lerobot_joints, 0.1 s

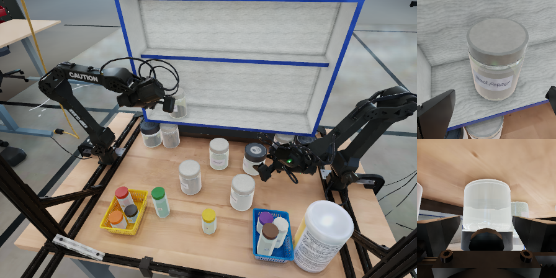R joints 14 76 14 16 41 35, 50 -182 65, 52 66 -54, -79 62 0, 80. L joints 0 68 60 -59 -55 -62, 135 223 260, 82 -22 -53, -27 -96 0, 79. Camera -604 -89 740, 74 14 -66, 16 -99 -2
{"right_j1.pos": 13.5, "right_j2.pos": 75.7, "right_j3.pos": 13.5, "right_j4.pos": 15.5, "right_j5.pos": 40.7, "right_j6.pos": 35.4, "right_grip.pos": 100, "left_j1.pos": -0.2, "left_j2.pos": 67.6, "left_j3.pos": 60.4, "left_j4.pos": -59.4, "left_j5.pos": -55.3, "left_j6.pos": -62.0, "left_grip.pos": 99}

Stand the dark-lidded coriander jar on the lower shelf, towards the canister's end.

{"right_j1.pos": 11.7, "right_j2.pos": 78.0, "right_j3.pos": 13.7, "right_j4.pos": 19.0, "right_j5.pos": 39.5, "right_j6.pos": 32.9, "right_grip.pos": 100, "left_j1.pos": -0.2, "left_j2.pos": 67.6, "left_j3.pos": 60.4, "left_j4.pos": -59.4, "left_j5.pos": -55.3, "left_j6.pos": -62.0, "left_grip.pos": 100}
